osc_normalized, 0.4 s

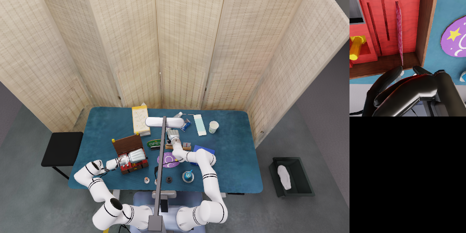R 536 -6 101, -11 59 -80, 99 11 -6, 1, tips -18 106 102, -40 111 133, -43 79 93, -54 79 74, -68 84 61. L 387 174 90, -22 -31 -92, 35 -91 22, 16, tips 28 98 114, 53 114 133, 49 78 87, 63 78 74, 72 83 55. Camera -123 -33 1402, 56 -2 -83, 0 -100 2

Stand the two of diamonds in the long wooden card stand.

[0.000, 0.000, 0.000, 0.000, 0.000, 0.000, 1.00, 0.000, 0.000, 0.000, 0.000, 0.000, 0.000, 0.000, 0.000, 0.000, 0.000, 0.000, 0.000, 0.000, 0.000, 0.000, 0.001, 0.006, -0.035, 0.000, 0.000, 0.000, 0.73, 0.000, 0.000, 0.000, 0.000, 0.000, 0.000, 0.000, 0.000, 0.000, 0.000, 0.000, 0.000, 0.000, 0.000, 0.000]
